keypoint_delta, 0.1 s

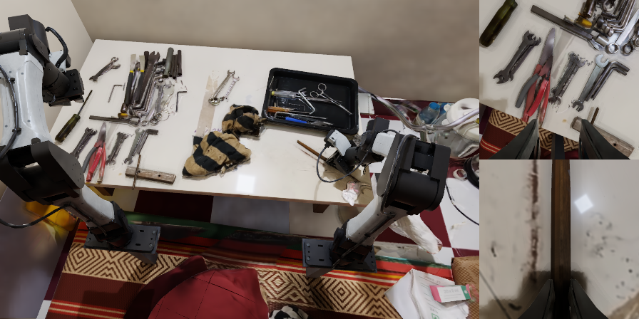R 325 849 471, -41 86 32, 63 0 78, 12. L -434 594 511, -10 95 31, 95 0 31, 30. Camera 863, 1 87 49, 100 -2 0

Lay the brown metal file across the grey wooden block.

R501497500508499510493499491 L500500500504500502496500499
